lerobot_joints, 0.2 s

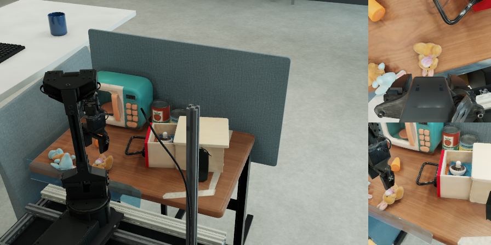R joints 29 -8 42 0 55 42, 194 105 96, -1 -1 -100, -24 -97 1, 55. Camera -632 -507 763, 79 33 -51, 39 -92 0
{"j1.pos": 28.6, "j2.pos": -7.9, "j3.pos": 42.0, "j4.pos": 0.1, "j5.pos": 54.7, "j6.pos": 42.4, "grip.pos": 99}

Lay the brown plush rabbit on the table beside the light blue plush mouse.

{"done": true}
